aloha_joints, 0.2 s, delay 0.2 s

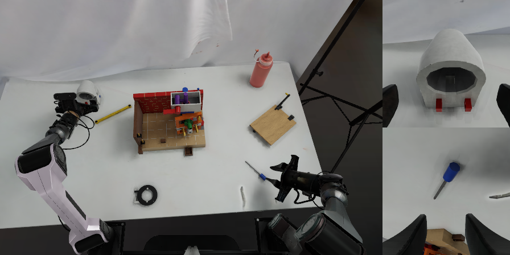R joints -42 75 -23 45 55 40, 192 -304 93, 38 44 -81, -87 46 -15, 39. L joints 22 124 -70 45 -24 -33, 534 447 89, 86 4 -50, 4 -100 -1, 98. Camera -7 -10 940, 42 0 -91, -3 -100 -1
[0.388, 2.169, -1.227, 0.787, -0.413, -0.570, 0.99, -0.725, 1.312, -0.400, 0.787, 0.967, 0.703, 0.39]

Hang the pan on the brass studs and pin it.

[0.382, 2.175, -1.232, 0.781, -0.415, -0.570, 0.99, -0.965, 1.411, -0.304, 0.858, 0.973, 0.632, 0.39]
